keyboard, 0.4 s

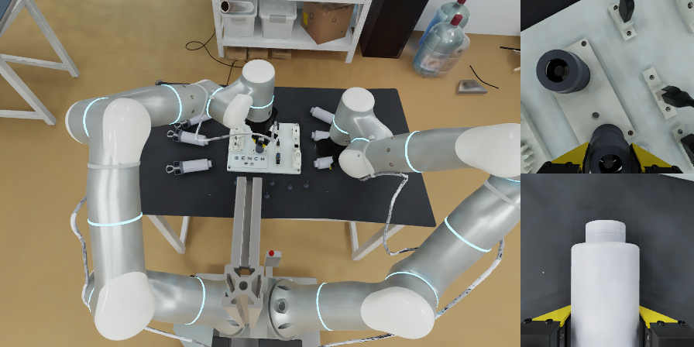R 316 1016 634, -1 100 0, -16 0 99, 43. L 26 970 693, 0 100 0, 85 0 -53, 31. Camera 1034, 2 87 49, 100 -3 0

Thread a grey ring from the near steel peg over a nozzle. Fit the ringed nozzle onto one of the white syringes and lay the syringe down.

R> x15 L> r1 s1 x11
